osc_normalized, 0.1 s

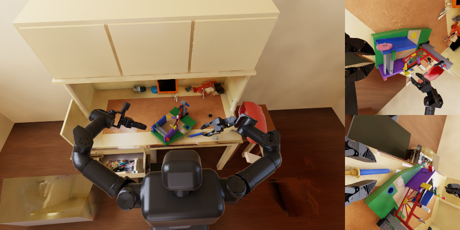R 464 -202 68, 0 79 -61, 97 14 19, 40. L 483 210 143, -3 -82 -57, -72 -38 58, 17. Camera -165 36 1249, 55 -2 -83, -5 -100 -1

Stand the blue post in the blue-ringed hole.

[-0.008, 0.020, 0.016, -0.087, -0.018, -0.012, 0.11, 0.000, 0.000, 0.000, 0.000, 0.000, 0.000, 0.63]
